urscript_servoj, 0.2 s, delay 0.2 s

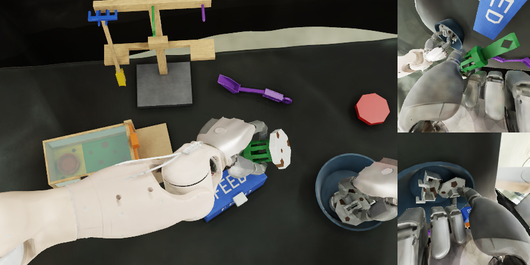R joints 140 -64 -99 104 -85 -15 16, 301 -330 57, -25 21 -95, -95 -23 20, 12, tips -40 -87 195, -40 -107 195, -22 -78 97, -3 -80 91, 16 -86 80. L joints 87 -20 -15 96 -70 -13 -33, 418 -142 150, -8 -52 -85, 99 -14 0, 41, tips -47 72 197, -46 125 198, -25 79 98, -3 80 93, 15 86 83. Camera 169 10 1055, 32 -4 -95, -12 -99 0
servoj([2.4450, -1.1096, -1.7208, 1.8150, -1.4791, -0.2595, 0.2717]) # right
rq_move(224) # right
set_thumb([-0.040, -0.087, 0.195]) # right
set_index([-0.040, -0.107, 0.195]) # right
set_middle([-0.022, -0.078, 0.097]) # right
set_ring([-0.003, -0.080, 0.091]) # right
set_little([0.016, -0.086, 0.080]) # right
servoj([1.5120, -0.3490, -0.2672, 1.6707, -1.2249, -0.2340, -0.5812]) # left
rq_move(148) # left
set_thumb([-0.047, 0.072, 0.197]) # left
set_index([-0.046, 0.125, 0.198]) # left
set_middle([-0.025, 0.079, 0.098]) # left
set_ring([-0.003, 0.080, 0.093]) # left
set_little([0.015, 0.086, 0.083]) # left

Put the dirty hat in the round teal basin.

servoj([2.3991, -1.1155, -1.6893, 1.7992, -1.4851, -0.2711, 0.2682]) # right
rq_move(182) # right
set_thumb([-0.044, -0.081, 0.198]) # right
set_index([-0.042, -0.112, 0.197]) # right
servoj([1.5153, -0.3456, -0.2698, 1.6674, -1.2217, -0.2353, -0.5803]) # left
rq_move(195) # left
